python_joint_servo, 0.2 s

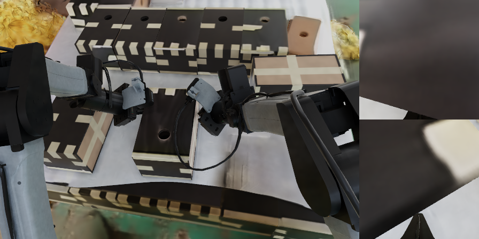R joints 28 146 96 2 -22 -32, 496 110 54, 37 62 -69, 91 -40 13, 0. L joints 18 138 86 -21 41 88, 484 268 58, 41 -56 -72, -91 -32 -27, 0. Camera 59 3 659, 55 22 -81, 22 -97 -11
right.servo_j([0.494, 2.552, 1.682, 0.041, -0.377, -0.561])
right.gripper.move(0.000)
left.servo_j([0.307, 2.400, 1.499, -0.373, 0.716, 1.532])
left.gripper.move(0.000)

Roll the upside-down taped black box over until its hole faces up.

right.servo_j([0.558, 2.453, 1.557, 0.087, -0.463, -0.633])
left.servo_j([0.275, 2.311, 1.350, -0.358, 0.800, 1.598])
